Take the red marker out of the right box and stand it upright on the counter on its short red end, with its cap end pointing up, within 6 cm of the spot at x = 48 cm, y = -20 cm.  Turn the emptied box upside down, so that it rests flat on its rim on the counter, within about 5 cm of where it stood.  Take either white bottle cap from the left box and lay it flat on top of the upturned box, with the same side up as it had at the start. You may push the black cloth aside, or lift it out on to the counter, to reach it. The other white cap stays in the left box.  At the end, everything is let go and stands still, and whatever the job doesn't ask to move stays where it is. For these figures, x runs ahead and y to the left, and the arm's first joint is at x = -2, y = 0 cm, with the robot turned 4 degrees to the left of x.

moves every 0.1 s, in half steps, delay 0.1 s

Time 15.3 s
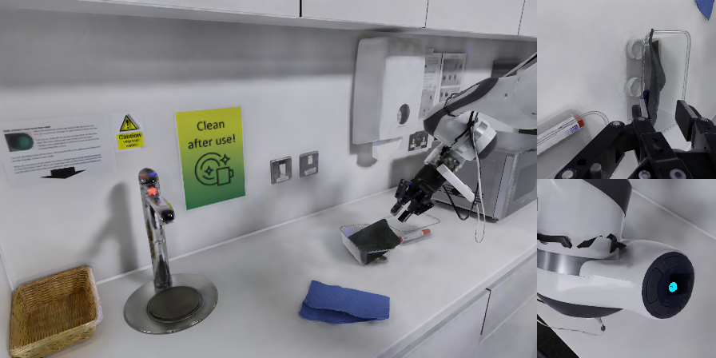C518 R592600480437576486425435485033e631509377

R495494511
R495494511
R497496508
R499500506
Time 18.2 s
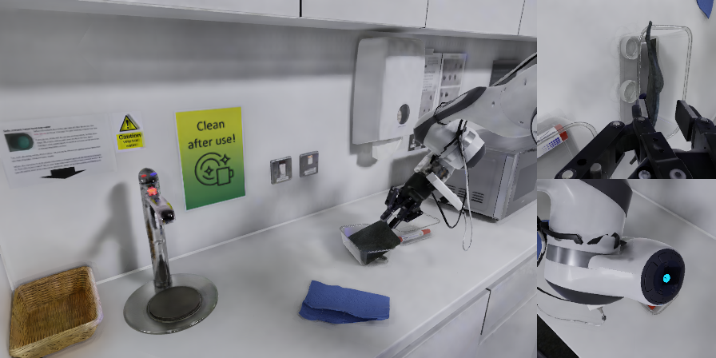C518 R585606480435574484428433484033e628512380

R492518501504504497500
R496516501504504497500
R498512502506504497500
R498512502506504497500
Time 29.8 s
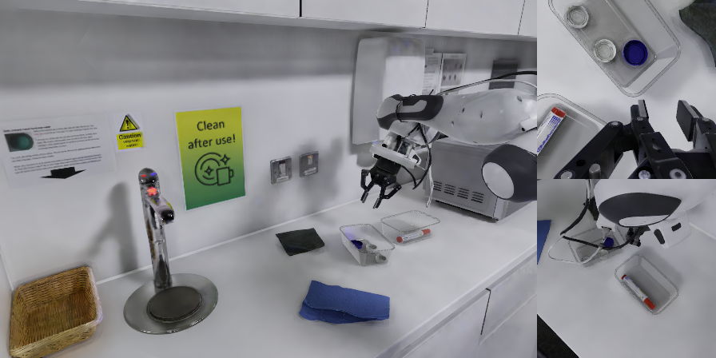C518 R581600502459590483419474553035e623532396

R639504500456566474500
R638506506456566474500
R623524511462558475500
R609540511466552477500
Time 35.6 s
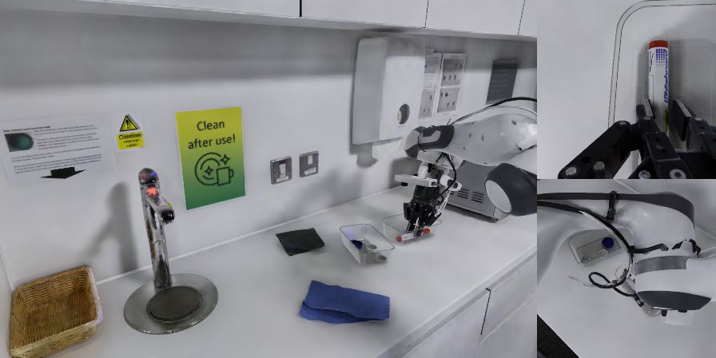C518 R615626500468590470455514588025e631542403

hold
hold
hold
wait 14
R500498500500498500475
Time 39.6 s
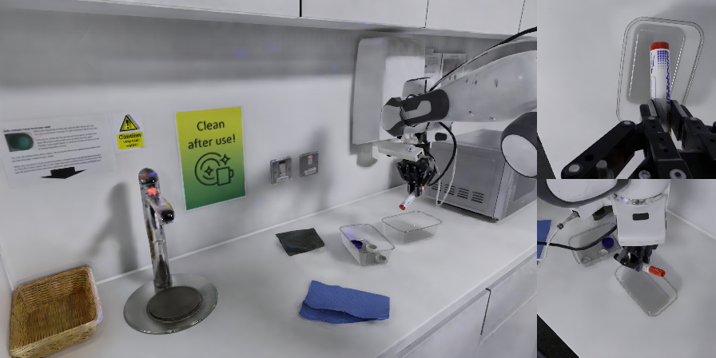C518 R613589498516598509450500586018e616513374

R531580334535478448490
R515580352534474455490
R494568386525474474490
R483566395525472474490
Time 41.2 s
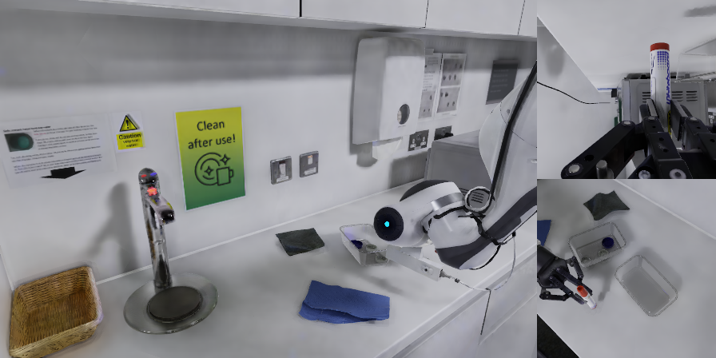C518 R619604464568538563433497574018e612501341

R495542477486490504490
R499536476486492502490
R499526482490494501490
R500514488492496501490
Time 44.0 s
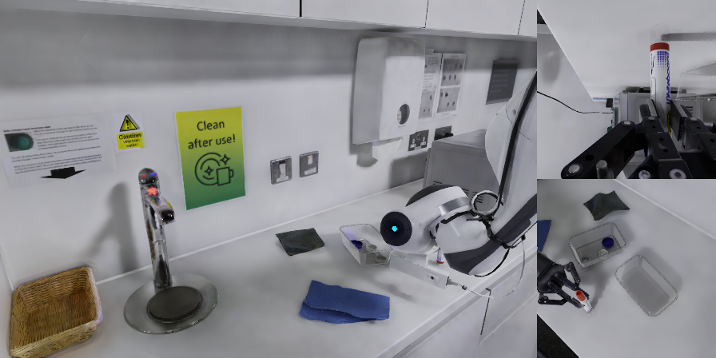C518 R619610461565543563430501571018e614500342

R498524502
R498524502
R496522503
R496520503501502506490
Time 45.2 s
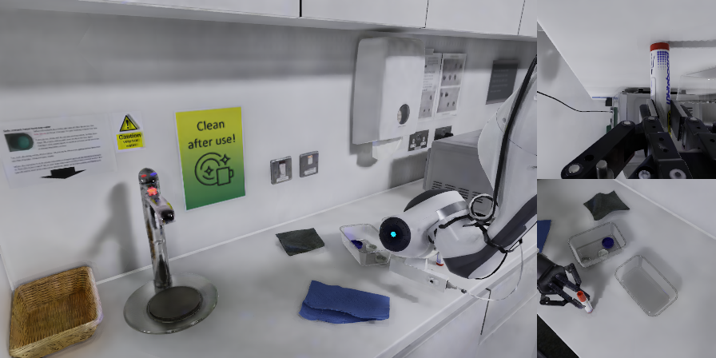C518 R619612461565542563430501571018e611502342

R500500498500500500516
R500500498500500500516
R500500498500500500516
R500500498500500500508
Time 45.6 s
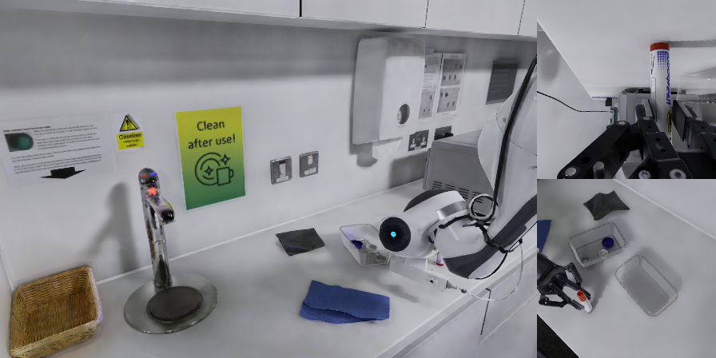C518 R619612461565542563430501571030e611502342

hold
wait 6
R486492488
R474482475
R460470457
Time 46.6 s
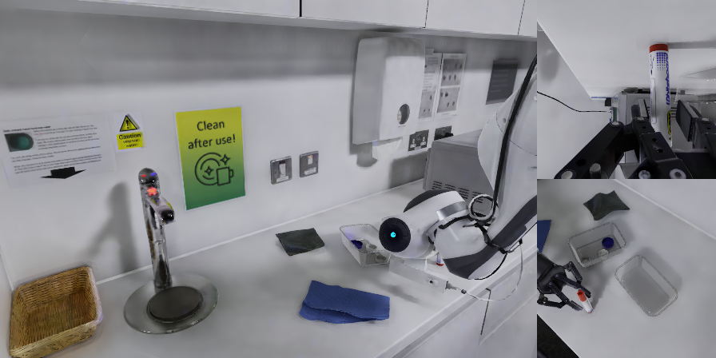C518 R618612461564542564429501570034e611502341

R449460443
R462466449
R462464471495512511500
R463460495493520519500
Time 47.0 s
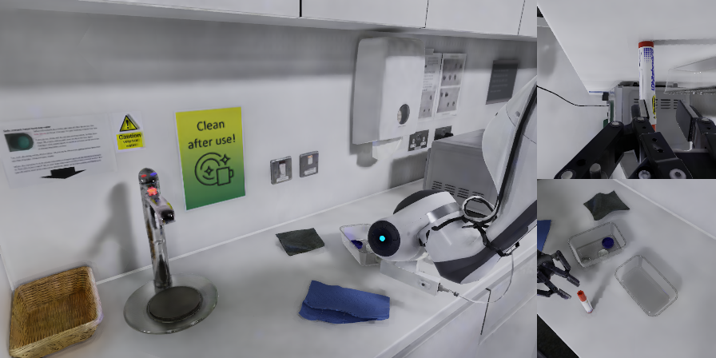C518 R609607454564541565429500570034e614500339

R473460536493528523500
R477462568494530525500
R490470584495530521500
R498486597497526519500
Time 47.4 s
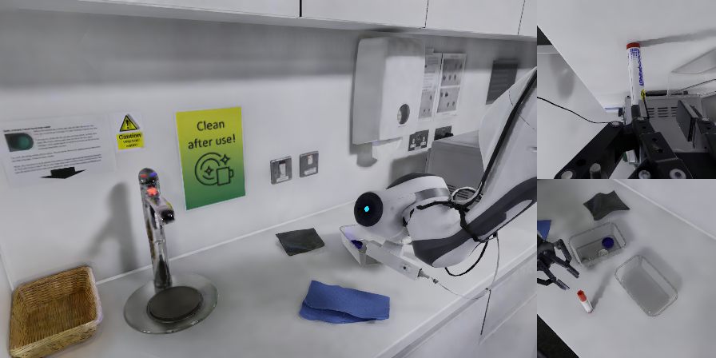C518 R606603459566553553441493580034e613500341

R501502603498522516500
R501508593499518510500
R502514587499514506500
R501516577499512504500
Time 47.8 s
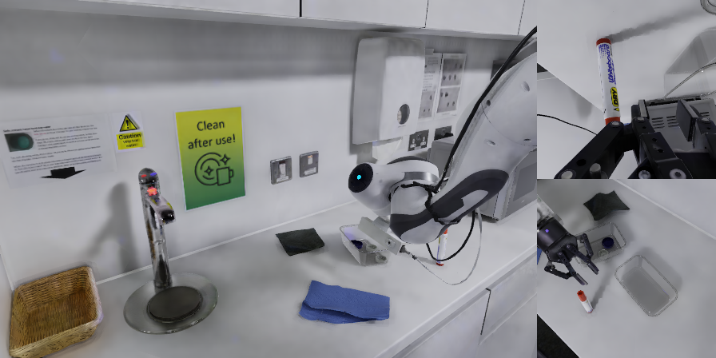C518 R607603471566559546451488587034e607505347

R499516567499508504500
R500514559499506504500
R499512551498506502500
R497508539
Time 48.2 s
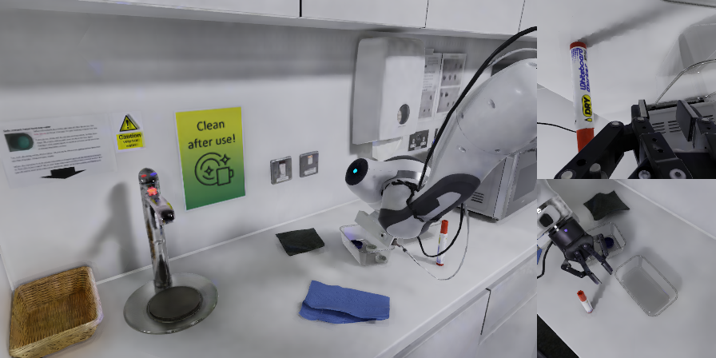C518 R608605478566561543456486589034e602509351

R497508533496502501500
R496508531496502503500
R498508531
R498508531496502503500
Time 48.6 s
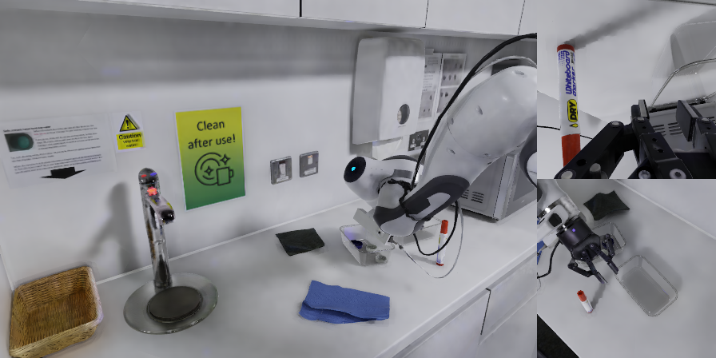C518 R608606482566562541458485590034e600512354

R500508530496502503500
R498508527
R497506523
R496506517
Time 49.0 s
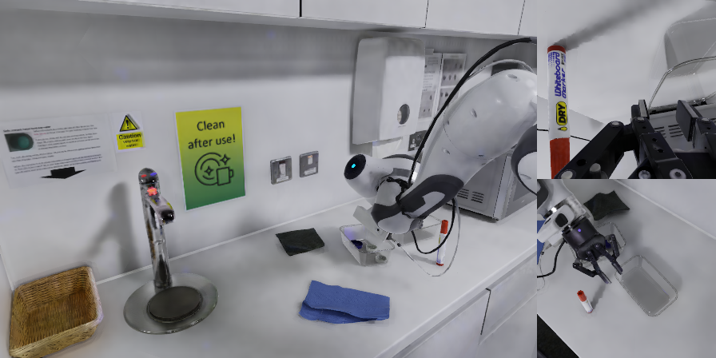C518 R609607484566563540460485590034e600513356

R496506513
R495506511
R495504511
R497504510
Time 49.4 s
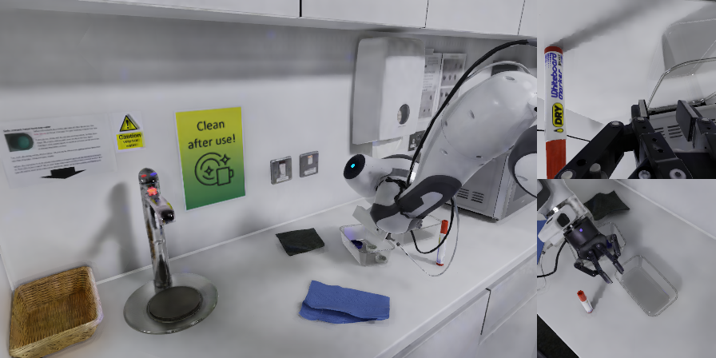C518 R608607485566564540459486590034e600514357

R499502508
hold
hold
hold
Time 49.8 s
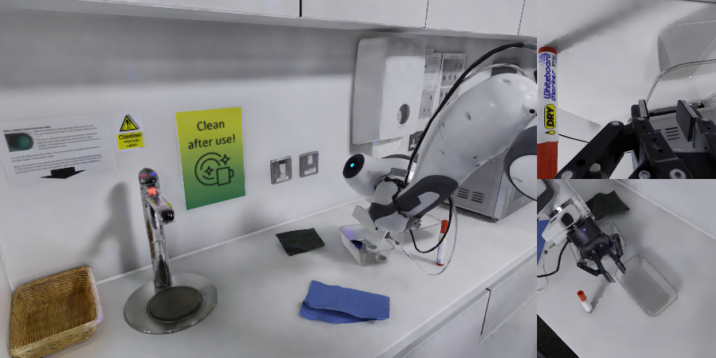C518 R608608486566564540459486590034e599514358

R499498496
R501498496
R501498496
R501498496
R501498496
R501498496
R501498496
R501498496
R501498496
R501498496
R501498496
R501498496
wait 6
R504506499
R504514501
R507526503
R509534505
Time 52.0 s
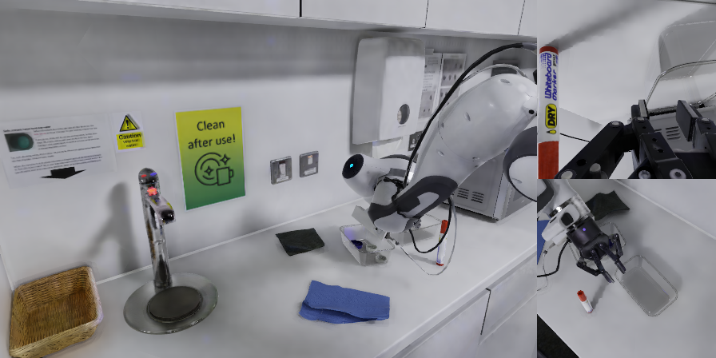C518 R608608486566564539459487590034e599515358

R507534507
R506538511
R504538516
R503540518
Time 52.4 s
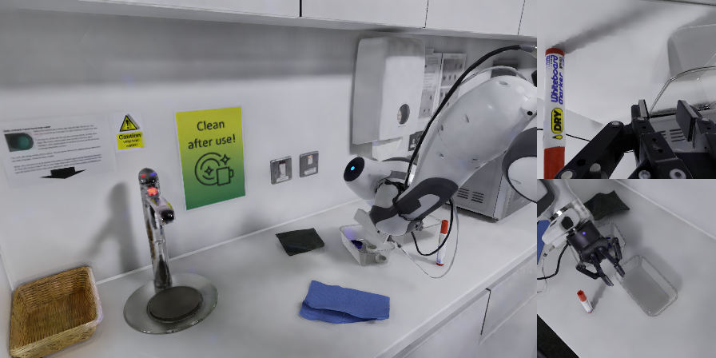C518 R610610485567563538460488591034e599515358

R503542518
R501542518
R501542518
R501536518
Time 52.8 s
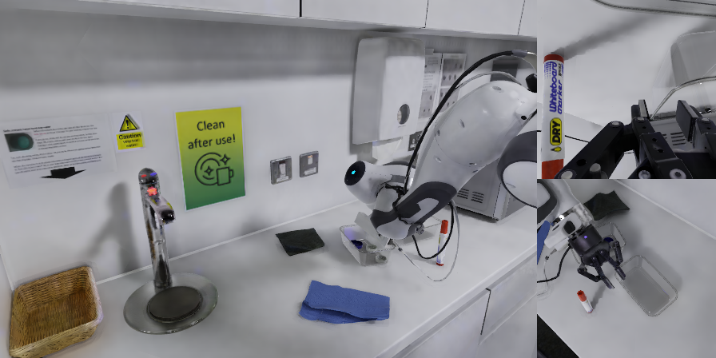C518 R611612485567563538459489591034e598516359

R499530518
R498526516
R496522517
R496522515
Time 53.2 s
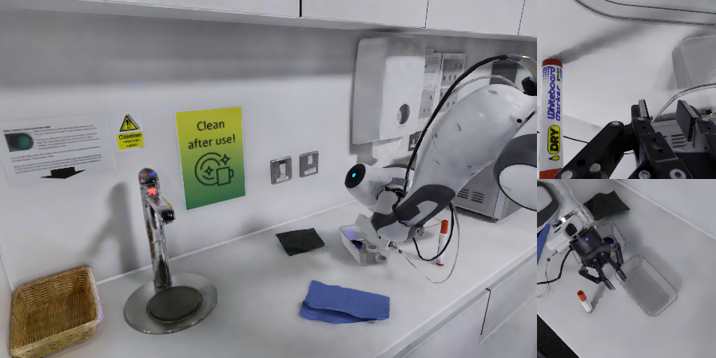C518 R611614485568563538459489591034e597517359

R496522515
R498520514
R499514510
R499506506
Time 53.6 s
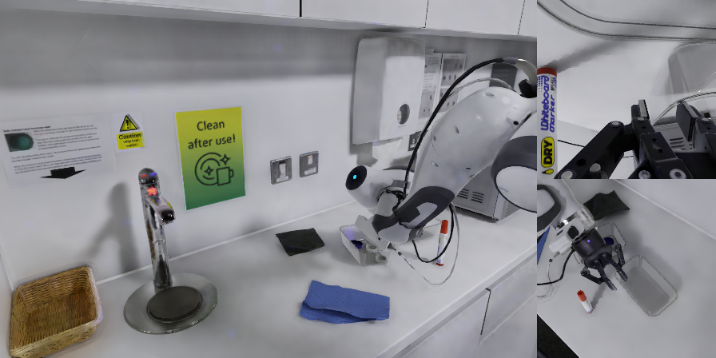C518 R611616487566564539459487590034e597518360

R497500505
R494496503
R496494503
R498494502
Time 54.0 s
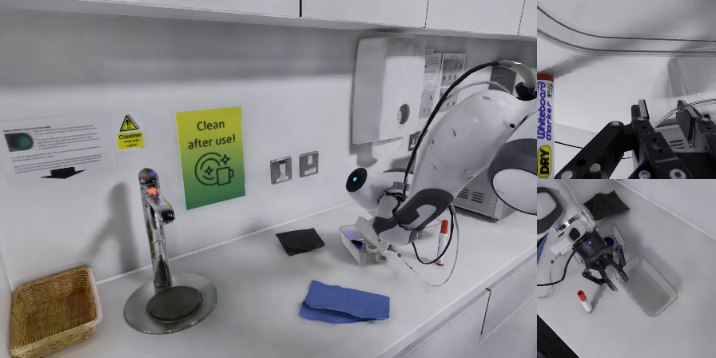C518 R611617487566564540459486590034e597518361

hold
hold
hold
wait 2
R502498498500502498466
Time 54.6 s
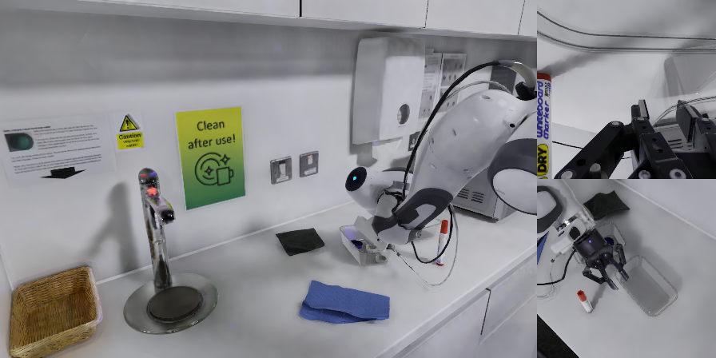C518 R610616488566564540459486590034e597518361

R502498498500502498466
R502498498500502498468
R502498498500502498479
R500500498500500500489
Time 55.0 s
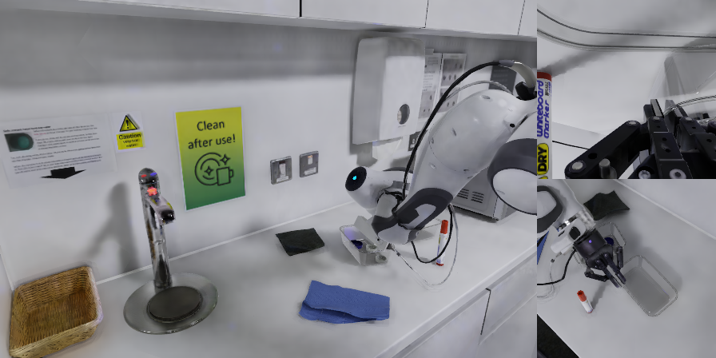C518 R611616488566564540459486590004e597518361

hold
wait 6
R500482498498500502497
R500462500499500504497
R500430500492502529497
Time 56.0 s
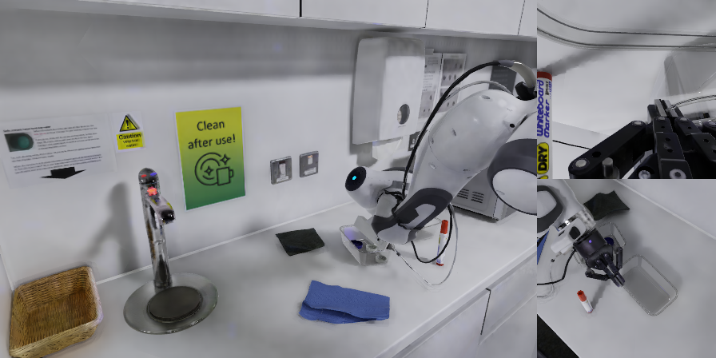C518 R611616488566564540459486590003e597517361

R504404497486504555497
R507390495479506576497
R513386494477504590497
R513400490475502596497
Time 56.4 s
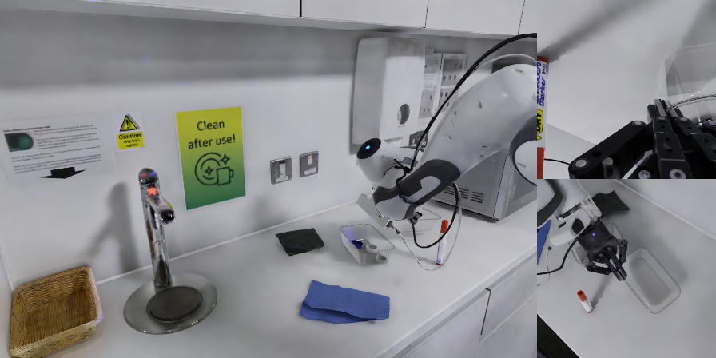C518 R611604490547582532469481593003e609509361

R508416487477502596497
R504436485479500594497
R500450486481502592497
R500466488481502590497
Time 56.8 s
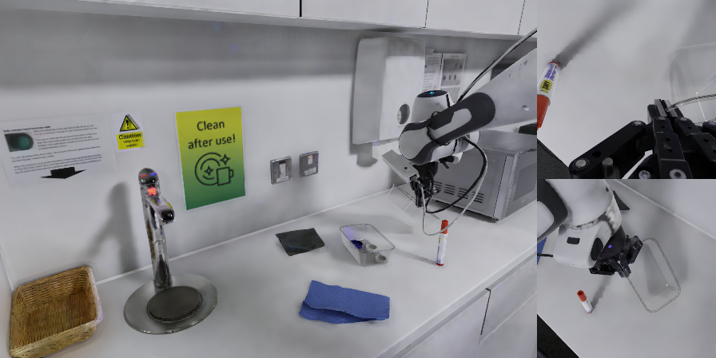C518 R613594490508597523481479596003e626501361

R503472493480502588497
R506478497482502585497
R510482503482504585497
R511490506484504583497
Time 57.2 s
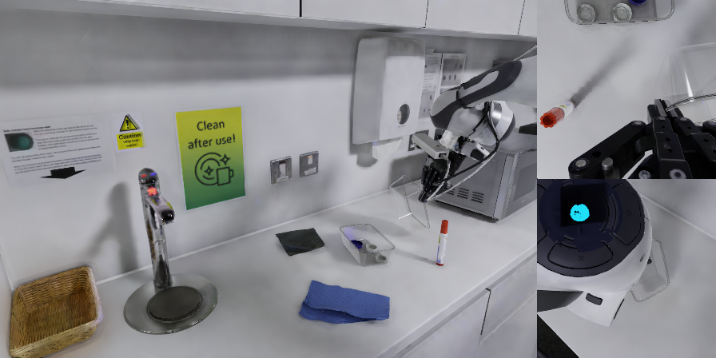C518 R613590488462592512493484598003e635500364

R514500512482506583497
R514514514481506581497
R514524516481506581497
R512544516479508582497
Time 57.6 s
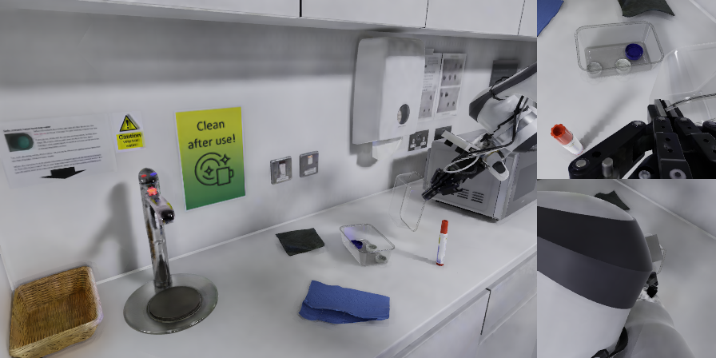C518 R614588487421561506503494600003e640505374

R510558517479508582497
R510576515481506576497
R510588513481506567497
R514580512486502544497
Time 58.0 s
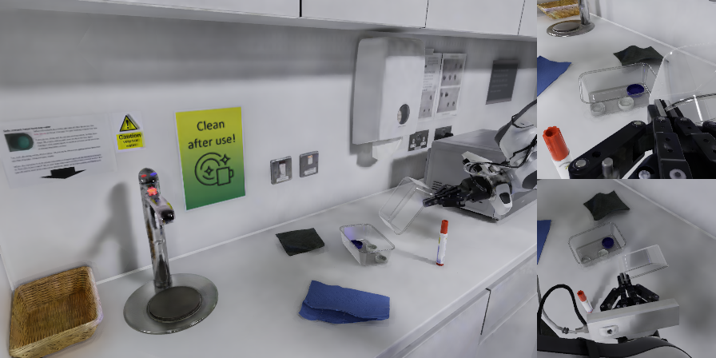C518 R614596488403524506507505600003e645516387

R516568512491500523497
R516544512495498509497
R516522510
R513516508
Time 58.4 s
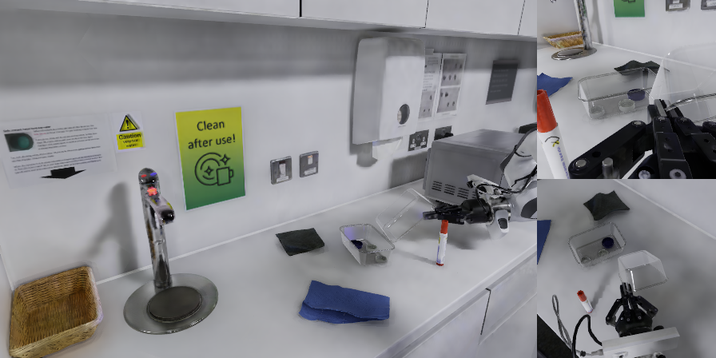C518 R616603488401512506507508599003e648524395

R513516504
R512516502
R512516500
R512516500
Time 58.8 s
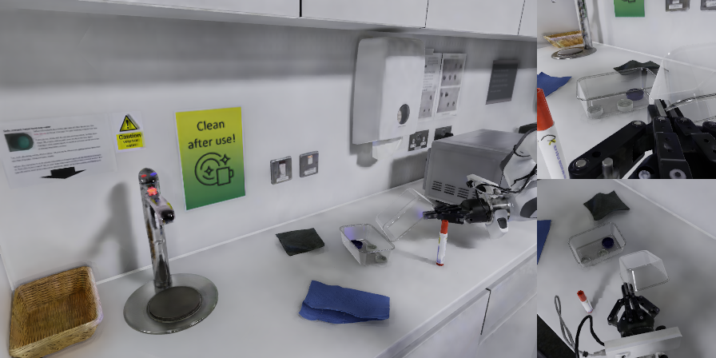C518 R616603489401513505506508599003e648525396

R512516500
R510516501
R508516499
R506514499
R502510498
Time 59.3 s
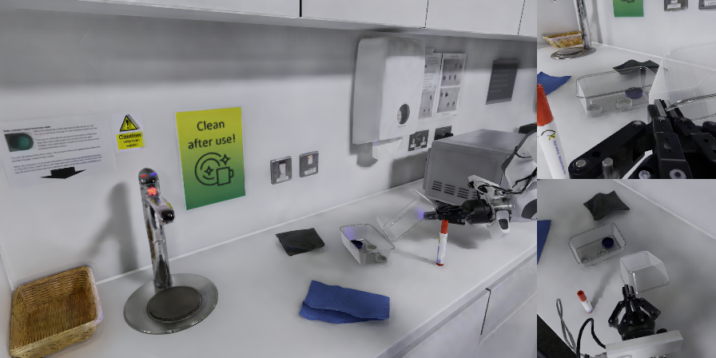C518 R617604489401512506507508599003e649525396

R500508498
R498506498
R498506498
R498506498
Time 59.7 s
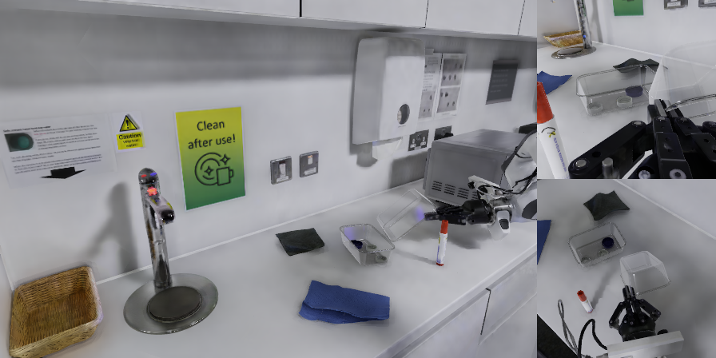C518 R618604489401513505506509599003e649526397

R498506498
R498504498
hold
hold
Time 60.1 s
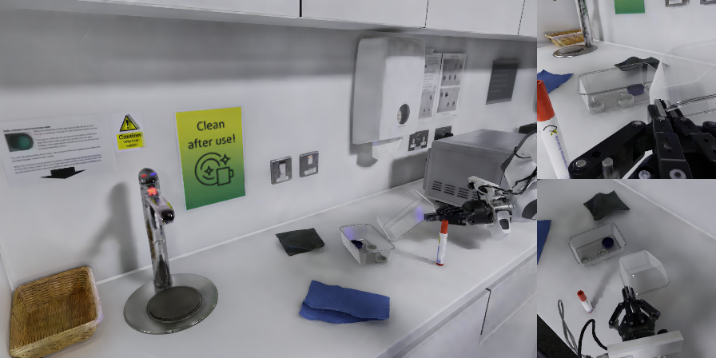C518 R618605489401513505506510599003e649526397

hold
R504510501501502496514
R508516501501502492508
R518528501501502490507
R522526501503500490500
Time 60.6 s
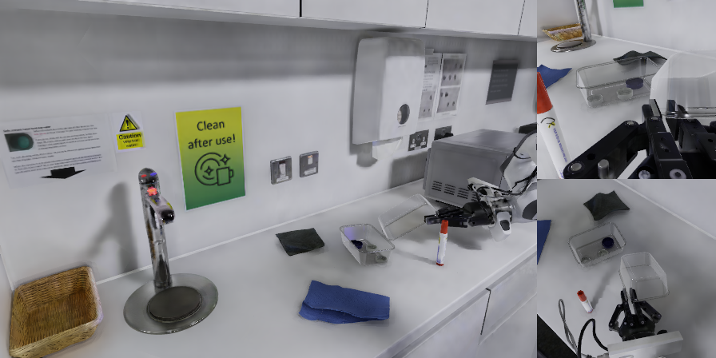C518 R619608489402517505507510599012e649526397

R529528502504500487500
R533528503506500487500
R535530503508500485500
R533534503508498483500
